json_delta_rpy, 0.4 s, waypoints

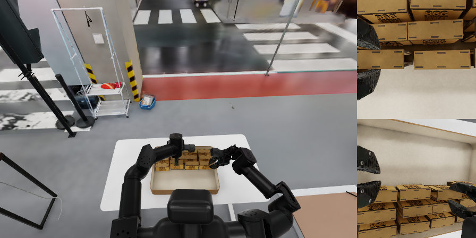R 468 -199 176, 15 47 -87, 99 -4 14, 14. L 546 35 105, 0 1 -100, -100 6 0, 34. Camera -98 42 1249, 69 -3 -72, -5 -100 -1

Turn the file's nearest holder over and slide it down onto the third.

{"right": {"position": {"x": -0.1, "y": 0.2, "z": 0.0}, "grip": 0.15}, "left": {"position": {"x": -2.7, "y": -1.1, "z": -13.8}, "rotation": {"roll": -0.4, "pitch": 0.5, "yaw": 0.4}, "grip": 0.49}}
